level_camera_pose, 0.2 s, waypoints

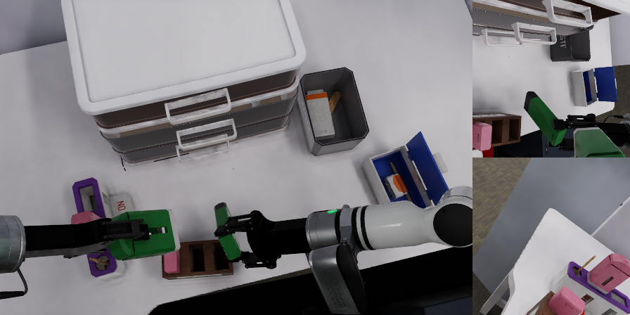R -6 778 87, -84 54 -3, -40 -57 72, 44. L -131 614 77, 70 71 14, 69 -71 14, 33. Camera 978, 0 96 28, 100 0 0
R498695272416554497460443572044 L467653269570571514569429514033

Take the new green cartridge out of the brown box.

R500695272417556499453430554000 L467653269570571513569429514000
